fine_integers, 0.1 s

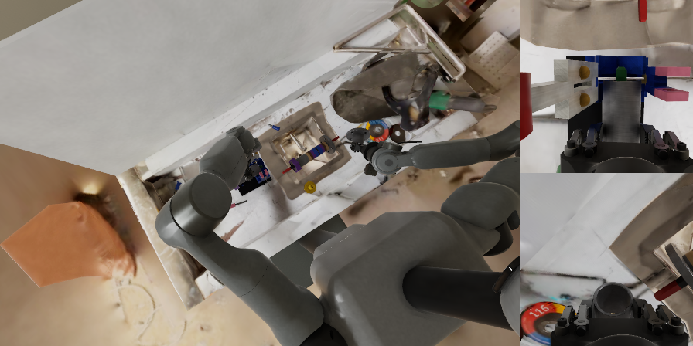R 302 -374 59, 35 -32 -88, 67 74 0, 48. L 440 143 109, -16 4 -99, -99 4 16, 48. Camera 264 182 1069, 16 -9 -98, -52 -85 0
30173,-37423,5900,9670,24944,-2430,4799,43990,14251,10870,21112,-21946,-2169,4786

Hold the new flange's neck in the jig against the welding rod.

29584,-36966,5155,9947,25673,-2056,4464,43988,13683,10851,21019,-21916,-2047,3728
